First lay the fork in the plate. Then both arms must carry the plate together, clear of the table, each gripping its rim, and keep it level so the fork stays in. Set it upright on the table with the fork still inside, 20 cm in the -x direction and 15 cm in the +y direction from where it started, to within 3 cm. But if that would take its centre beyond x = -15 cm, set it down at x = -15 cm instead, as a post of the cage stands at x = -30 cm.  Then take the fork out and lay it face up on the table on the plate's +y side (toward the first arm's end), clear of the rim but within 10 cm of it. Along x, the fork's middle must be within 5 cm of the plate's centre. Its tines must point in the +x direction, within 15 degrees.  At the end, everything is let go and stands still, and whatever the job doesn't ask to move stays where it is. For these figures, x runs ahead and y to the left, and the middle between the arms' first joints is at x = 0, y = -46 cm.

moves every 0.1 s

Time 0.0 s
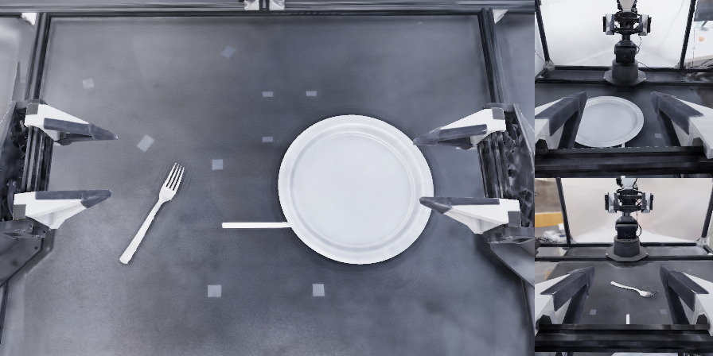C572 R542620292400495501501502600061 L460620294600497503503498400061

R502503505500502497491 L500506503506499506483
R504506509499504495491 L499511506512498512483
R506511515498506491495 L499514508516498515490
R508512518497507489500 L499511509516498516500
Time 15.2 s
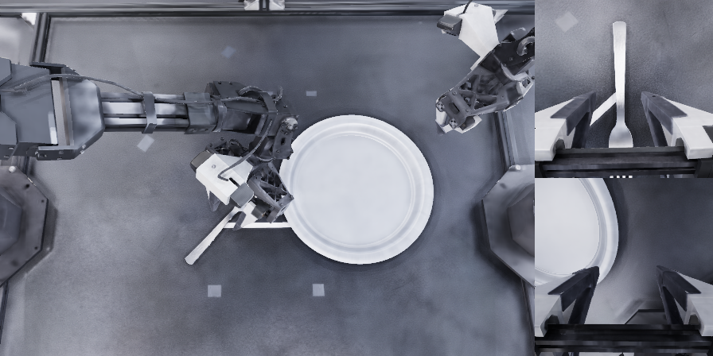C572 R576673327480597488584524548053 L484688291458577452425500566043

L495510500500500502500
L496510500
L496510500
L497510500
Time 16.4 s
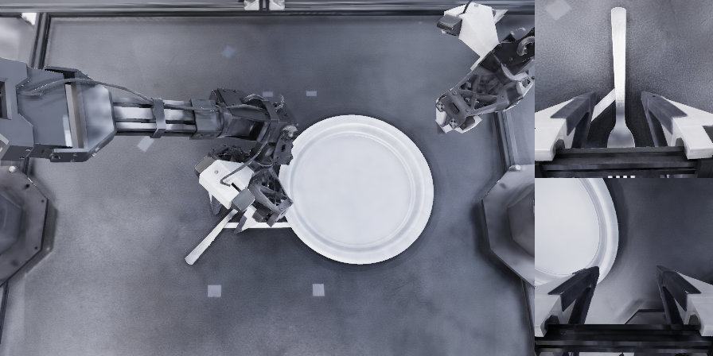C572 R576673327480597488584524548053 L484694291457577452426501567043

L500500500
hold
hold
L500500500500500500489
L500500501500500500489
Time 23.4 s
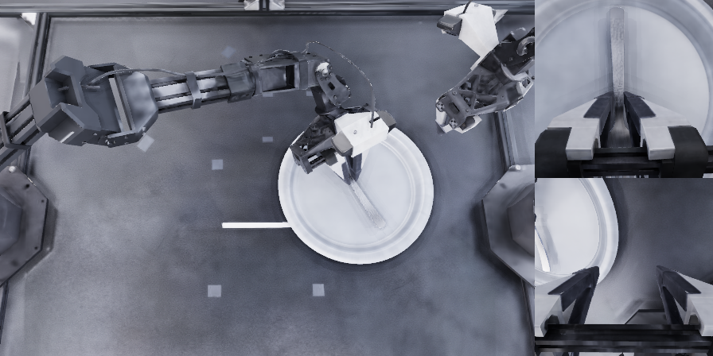C572 R576673327480597488584524548053 L538691309533576444414500449008

L498511499
L498512499
L498511499
L498511499
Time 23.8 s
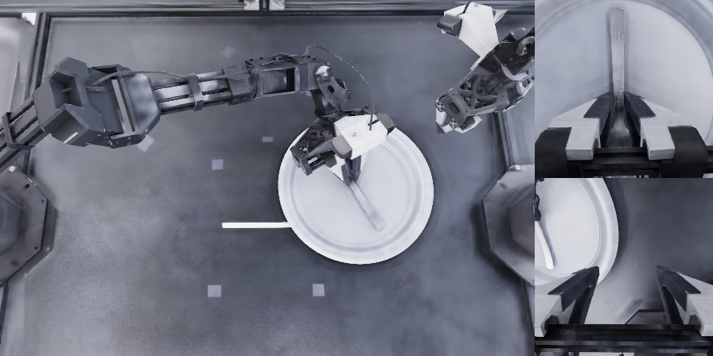C572 R576673327480597488584524548053 L538693309533576444414500449008

L498511499
L500500500500500500492
L500500500
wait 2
L500500500500500500520
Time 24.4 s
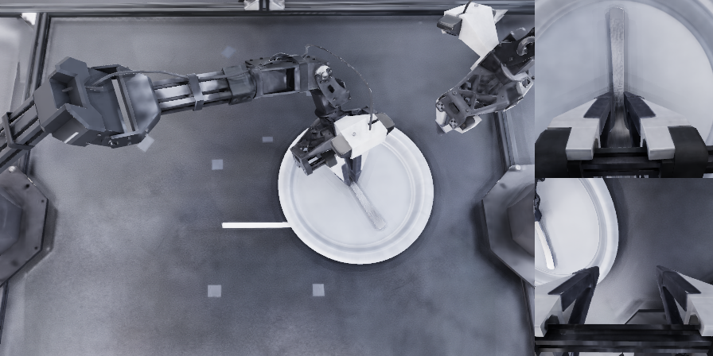C572 R576673327480597488584524548053 L539693309533576444414500449010

L500499500500500500520
L499487499504500501540
L499475500507499501526
L492466493514499502514
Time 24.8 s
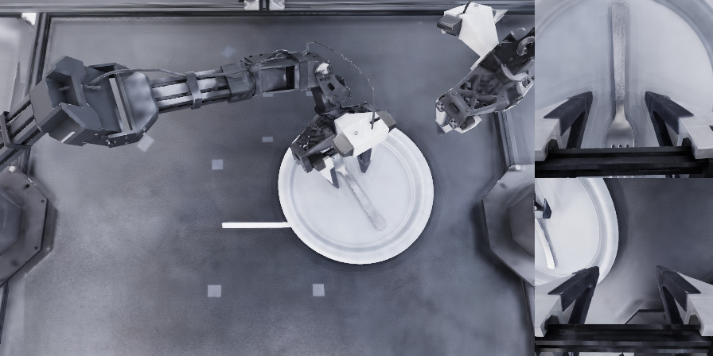C572 R576673327480597488584524548053 L538691311532579448415500447050

L485460485520499502500
R495503497 L476468474523499503500
R491506495 L470477469523500503500
R492506494 L477488477515501502500
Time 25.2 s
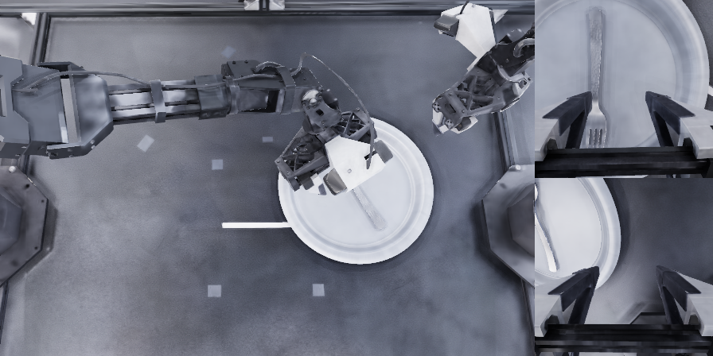C572 R574674327480597488584524548053 L531682304530591470416510447051

R488510490 L476494479515500502500
R485514487 L471498483518498503500
R487512488 L477497484515499502500
R490513489 L479497480513501501500
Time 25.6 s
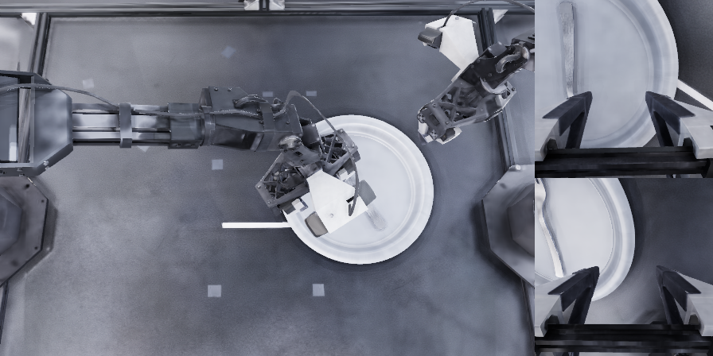C572 R570677324479597488584524548053 L523681299527595487417516447051

R492513491 L479501483513501502500
R493514492 L480501485513500502500
R494511492 L482500486511501502500
R497507494 L488500490507501501500
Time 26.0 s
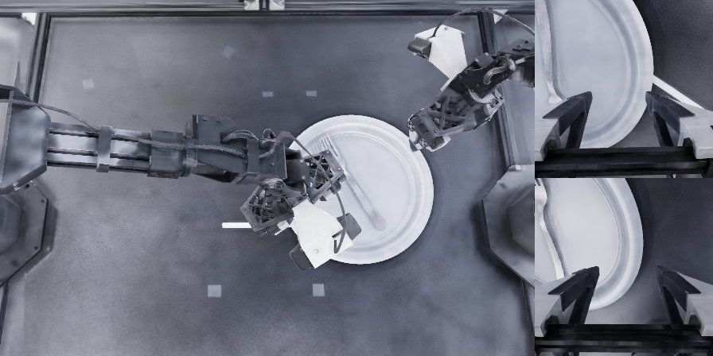C572 R567681322479597488584524548053 L517682295525597499417521448051

R498506495 L491501492506501500500
R500507495 L492503494506501500500
R500507496 L492504495507500501500
R500506496 L492505492507501501500
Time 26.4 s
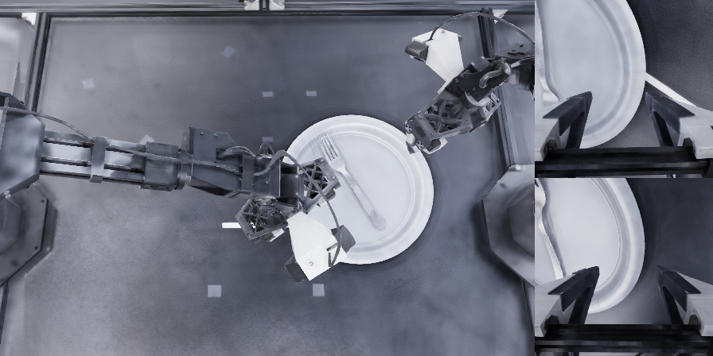C572 R567682322479597488585524548053 L515683294524597506418523448051

R501506496 L492505492506501501500
R501506496 L492505493506501501500
R501506496 L493504494505501501500
R501504496 L495502495503502500500
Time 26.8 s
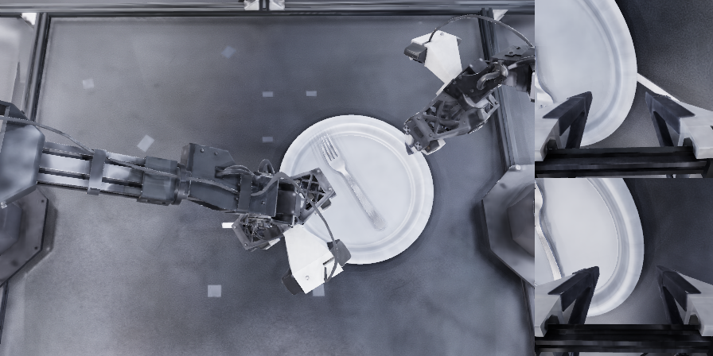C572 R566684322479597488585524547053 L514685293522597511417525450051

R501503496 L496501496
R501502496 L497500497
R501502496 L497499498
R501501497 L497499498
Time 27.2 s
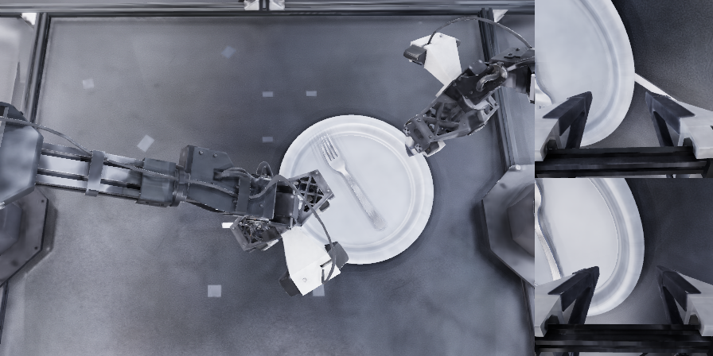C572 R567684322480597488585524548053 L513685292523597511417525450051

R501501498 L498500497
L499500498
L499500498
hold
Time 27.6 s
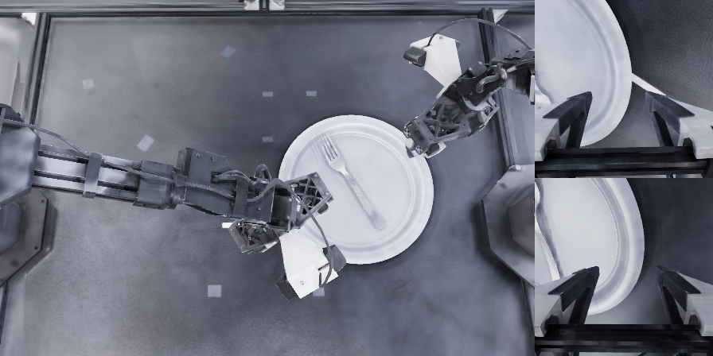C572 R567684321480597488584524548053 L513685292523597512417526451051

hold
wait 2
R498505503 L501506498500499501500
R497511506 L503511496
R498510505 L502511497
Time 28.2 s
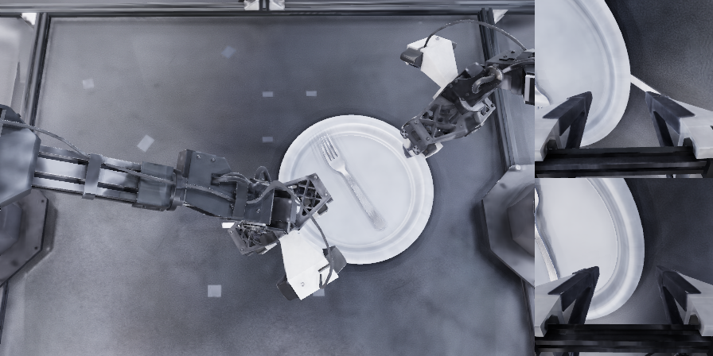C572 R566686322480597488584524549053 L513685291523597512417526450051

R499510503 L503514498
R499510502 L504514499
R500511501 L503515501
R499510501 L503514500
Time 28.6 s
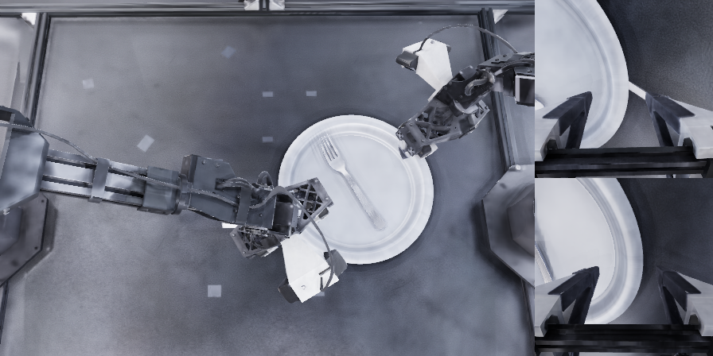C572 R565690322480597488584524549053 L514688291523597512417526450051

R500508501 L503513501
R500508500 L502514502
R500509499 L502514501
R499508500 L501513502
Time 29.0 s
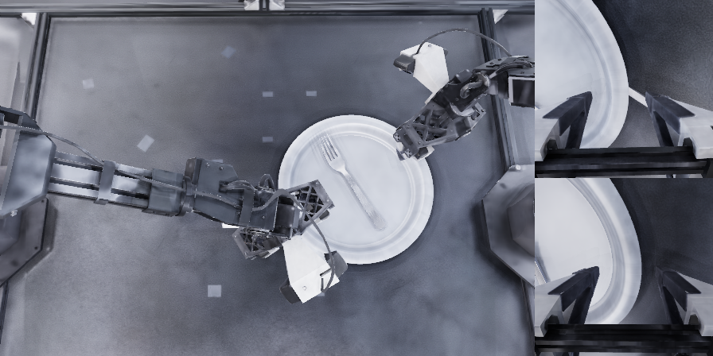C572 R565692323479597488584524548053 L514691290523597512417526450051

R499505499 L501510502
R500502499 L501508502
R501501499 L500508501
L500507502
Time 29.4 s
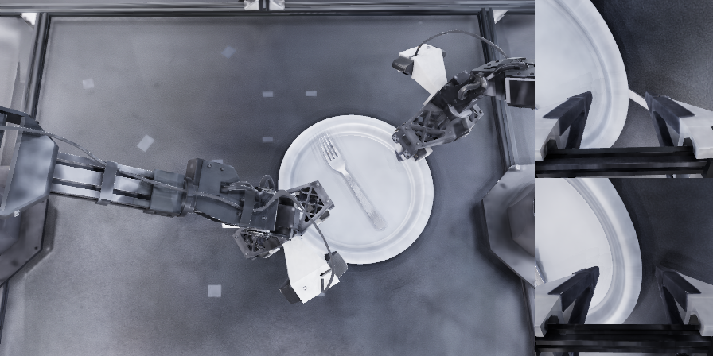C572 R565693322479597488584524548053 L514691290523597512417526451051

R502501499 L500507502
L501504502
L501502502
L502500501
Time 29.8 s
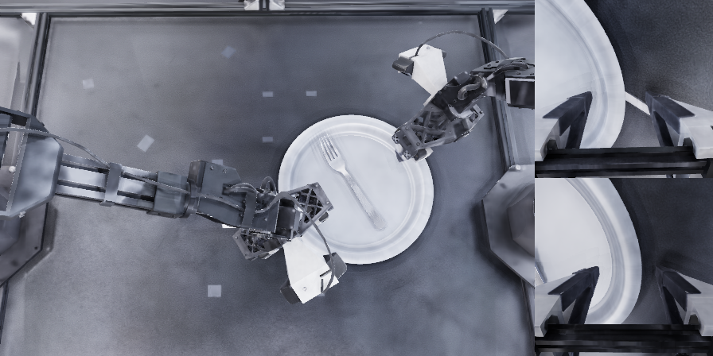C572 R565693322480597488584524548053 L514693290522597512417525451051

L502499501
hold
hold
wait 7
R500504500501499500494 L500500500501500500495
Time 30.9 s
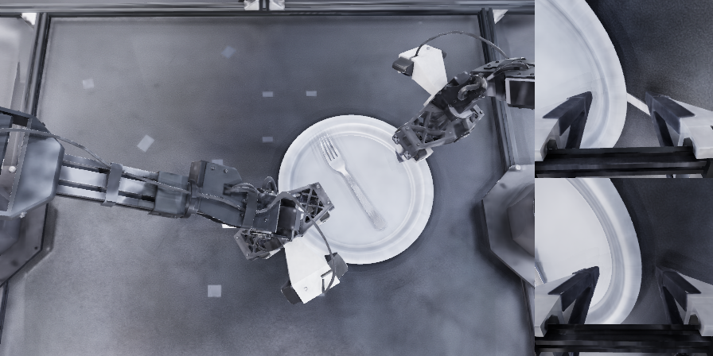C572 R565693322480597488584524548052 L514693291522597512417525451050

R500506500501500500494 L500500500501500500495
R499505500
R500506499
R500508498
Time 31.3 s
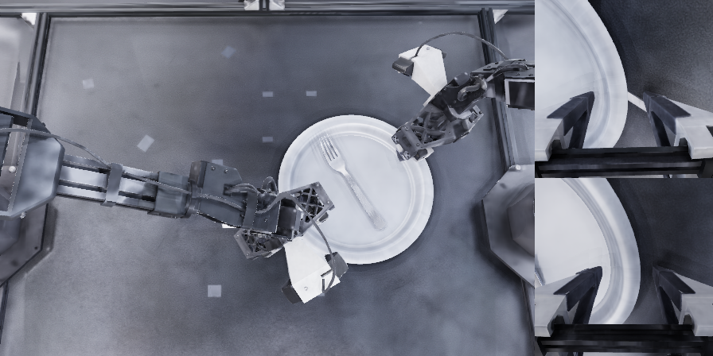C572 R565694323479597489584524549047 L514693291522597512417525451046

R500500500 L500500500
R500500500 L500500500
hold
R498499501
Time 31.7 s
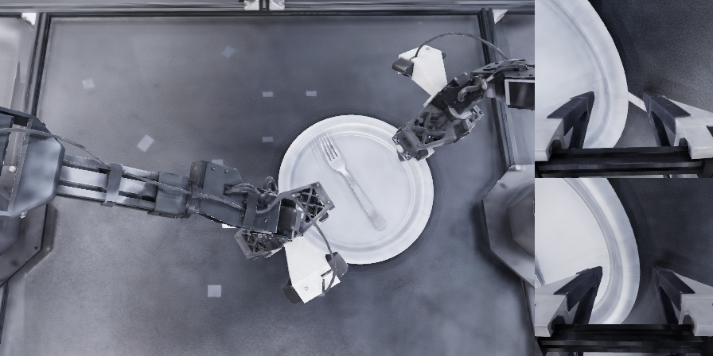C572 R565694323480597489584523549047 L514693291522597512417526451046

R499500501500500501460 L500500499500500500460
R499500501500500500460 L500500500500500500460
R499499501500501500467 L499501499500500500467
R499500501500501500482 L499501500500500500482
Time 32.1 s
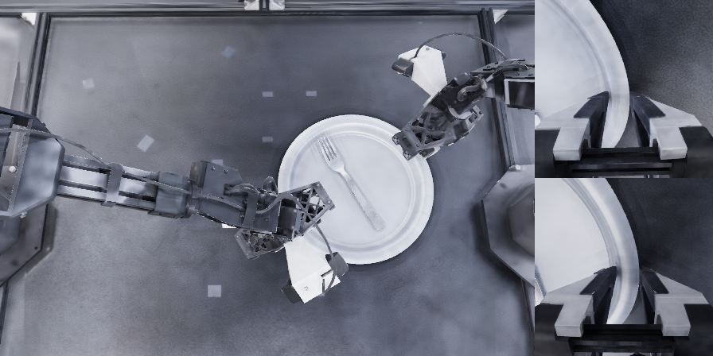C572 R565694322480597488584524549020 L515693291522597513417526451018

R499499501501500500482 L499501500500500500482
R499499501501500500482 L500500499500500500482
hold
R498499501
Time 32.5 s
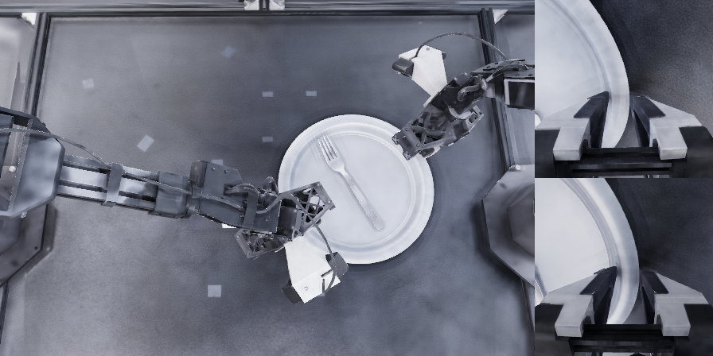C572 R565694322480597488584523548020 L515693291523597513417526451018

hold
hold
R499490500 L499492500
R500482500 L500483500
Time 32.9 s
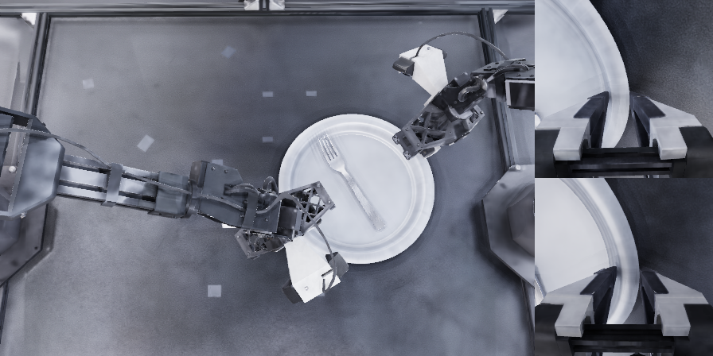C572 R566693322480597489585523548020 L515692291523596513417526451018

R496471492500503501490 L493471497499503500490
R492464483500506501490 L486463493499506501490
R486469473500507501490 L478468486499508501490
R482477466500506501490 L474476482499507500490
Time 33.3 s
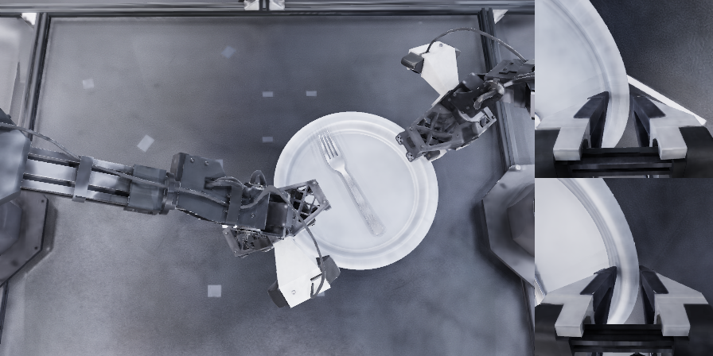C572 R563683316479597490588523541019 L511682288523597511413526457018

R483484470501505501490 L476484482500506500490
R483489469501505501490 L476489482500507500490
R481492468501506501490 L474492481500507500490
R482494470500505501490 L475494482500507500490
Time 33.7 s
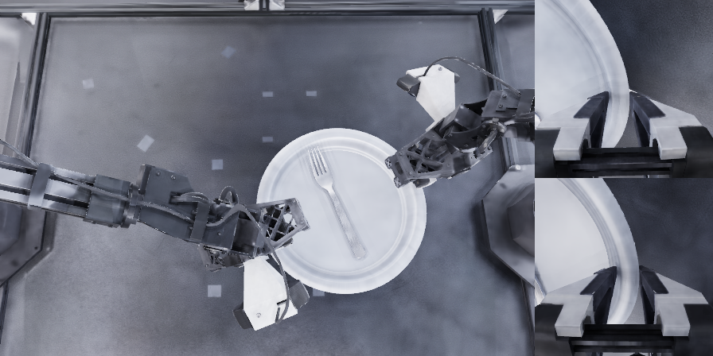C572 R558679304478597493592523533019 L503679281524597509410526465018

R481495469500505501490 L475495481499507500490
R481497467500506501490 L474496480500507500490
R482498468500505500490 L475497481500506501490
R482499467500505500490 L475499481500507501490
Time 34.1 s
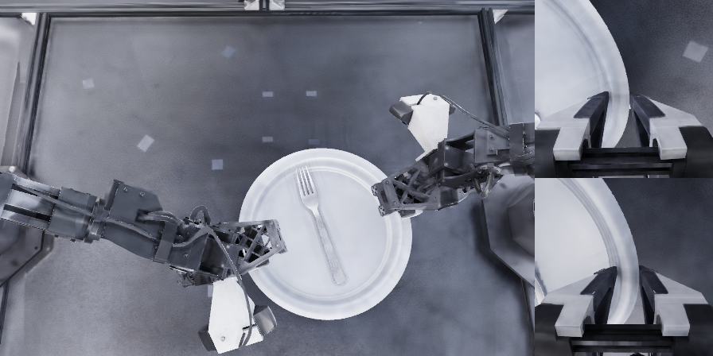C572 R552678293477597495594524525019 L495678274525597507408526472018

R481499466501506500490 L475498481500508500490
R482500468501505500490 L475500481500507501490
R481501468501505500490 L476500481499507500490
R480502466500505500490 L475502481500507500490
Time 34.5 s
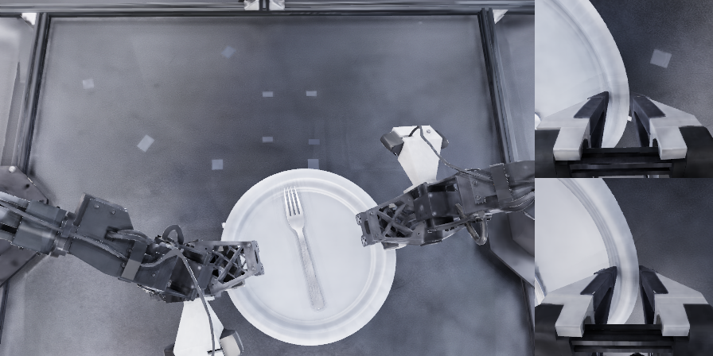C572 R545678282476597497596524517019 L488678268525597505406526480018

R481501467500505500490 L477501481500507500490
R481503467500505500490 L476504481500507501490
R481506466501506499490 L476507481500508501490
R483507468501505499490 L478507482500507500490
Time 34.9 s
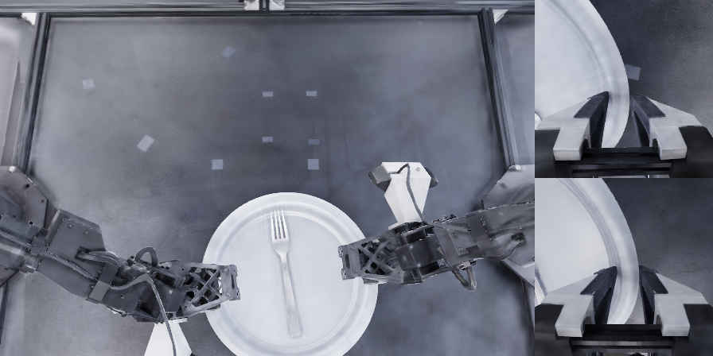C572 R539680270476597499597524509019 L480679261526597502404526488018

R484512469501505499490 L479512483500508500490
R484515472500505500490 L480516486500508500490
R486516474500505500490 L483516488500507500490
R491512482 L488512492500505501490
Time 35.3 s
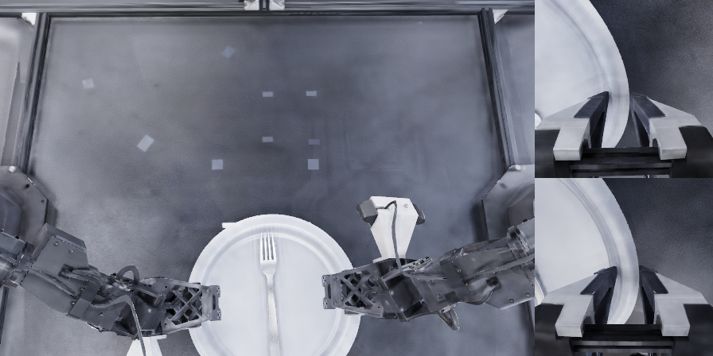C572 R534684261475597500597525502019 L474683256526597500404526495018

R495513489 L492514495501504501490
R497514494501501499490 L495516499
R499515495 L496518500
R500513496 L497516501
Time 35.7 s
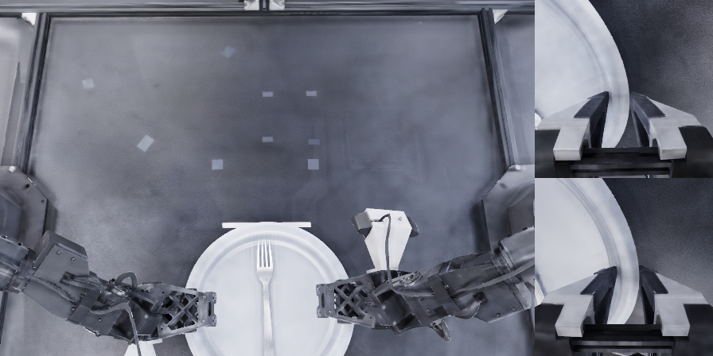C572 R532689258475597501597525500019 L473687255526597499403526497018

R500512498500501499490 L497514501500502500490
R501508498 L498511501
R502508499 L499510501
R502509500 L499511502
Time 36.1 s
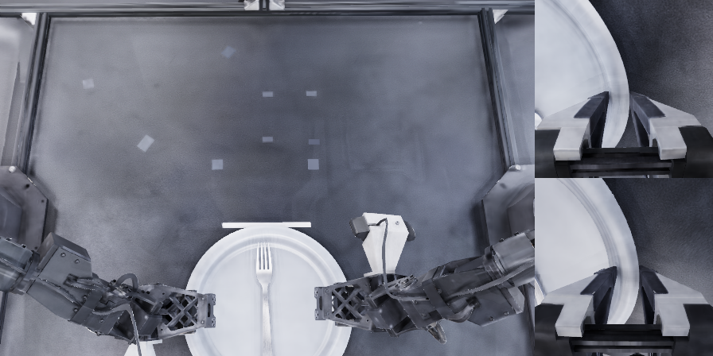C572 R532691257476597501597524499019 L473690254526596498404526497018

R502511501 L498513502
R502509502 L498511503
R502505502 L500508503
R502503502 L500505503
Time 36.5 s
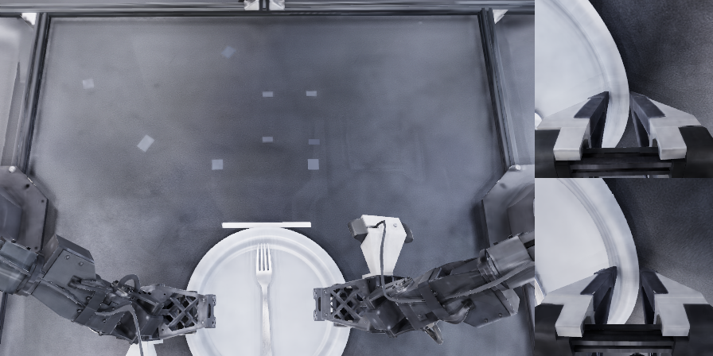C572 R532693257476597501597524499019 L472692254526596498404526498018

R503502502 L499505503
R502502502 L500504503
R502502501 L499504503
R502501502 L499504503
R502501502 L499502502
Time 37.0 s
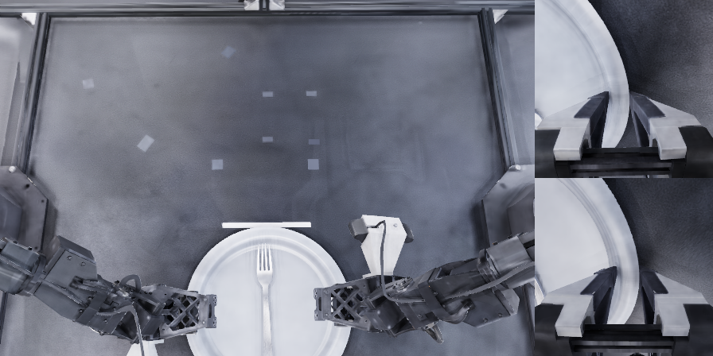C572 R532694257476597501597524499019 L473692254527596498404527498018

R502501502 L499502502
L499501502
L499502502
L498501501
hold
L498501500
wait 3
R500499500500500500526 L499500500501500501526
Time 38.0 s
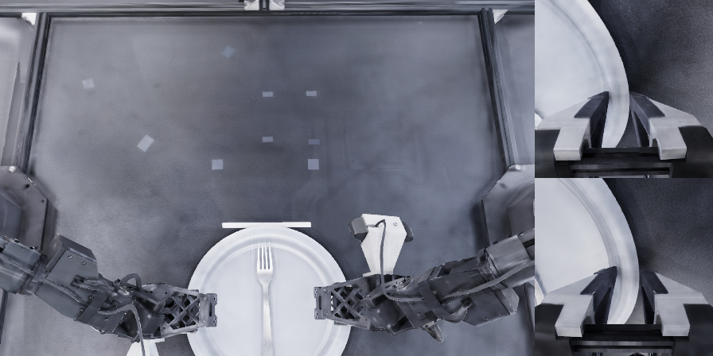C572 R532694258476597501597524500021 L473693255526596499404526499020

R500498500500500500526 L499499500501500501526
R500497499500500500521 L500497500500500500521
R500496499 L503495498
R501488498 L500486497
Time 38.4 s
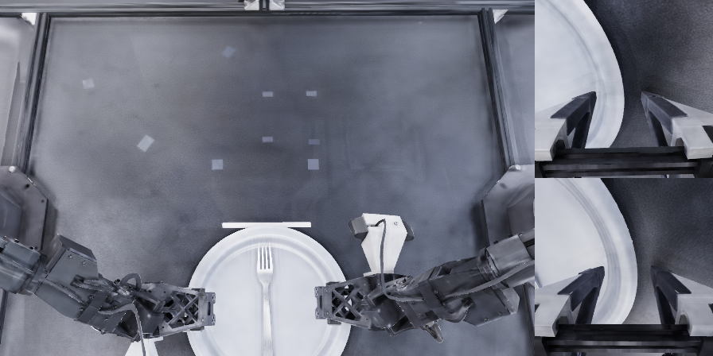C572 R533693258477597502597523500043 L471693255524597500403524498043

R502481498 L498476497
R507470497 L502466497492501501500
R510462497 L508461497485502503500
R516459497 L522466499481501503500
